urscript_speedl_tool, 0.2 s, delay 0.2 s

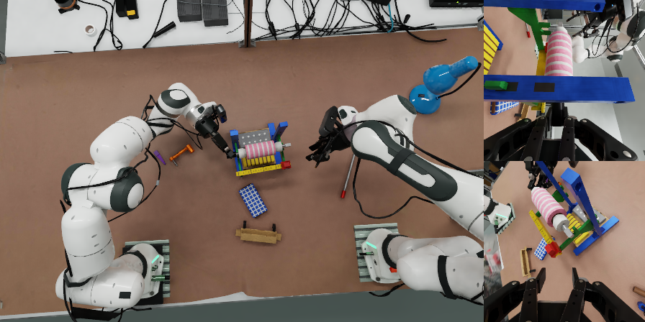R 254 950 164, -52 82 -22, 39 47 79, 49. L -44 990 166, 65 -3 -76, -2 -100 3, 23. Camera 1203, 0 99 14, 100 0 0

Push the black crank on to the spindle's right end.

speedl(in_tool([-0.005, -0.002, 0.000, 0.00, -0.02, 0.00]), a=5) # right
rq_move(114) # right
speedl(in_tool([0.000, -0.010, -0.002, 0.00, 0.00, 0.00]), a=5) # left
rq_move(255) # left
